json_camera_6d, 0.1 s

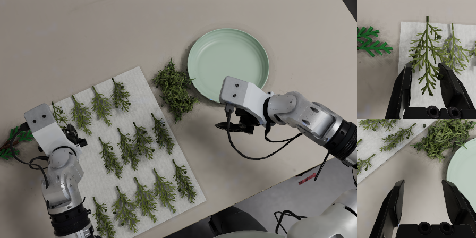R 92 -10 873, -68 4 73, 26 -92 29, 47. L -260 25 917, -27 -41 87, 91 -39 10, 31. Camera 926, 0 -29 -96
{"right": {"position": [0.092, -0.010, 0.873], "rotation": [-0.682, -0.392, -0.617, 0.262, -0.919, 0.295], "gripper": 0.047}, "left": {"position": [-0.260, 0.025, 0.917], "rotation": [-0.301, -0.824, -0.480, 0.914, -0.393, 0.101], "gripper": 0.031}}

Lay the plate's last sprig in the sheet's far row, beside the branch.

{"right": {"position": [0.092, -0.010, 0.873], "rotation": [-0.682, -0.392, -0.618, 0.260, -0.919, 0.295], "gripper": 0.048}, "left": {"position": [-0.261, 0.021, 0.914], "rotation": [-0.294, -0.818, -0.495, 0.910, -0.398, 0.116], "gripper": 0.000}}
